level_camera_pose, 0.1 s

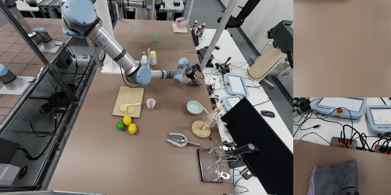R 482 914 847, 59 81 6, 14 -3 -99, 9. L 160 798 1950, 4 100 1, -2 1 -100, 88. Camera 998, 1 82 58, 100 -1 0
R620728462559581506514497401009 L540700737504600501498501400088

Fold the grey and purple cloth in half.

R619726467559581503514493401000
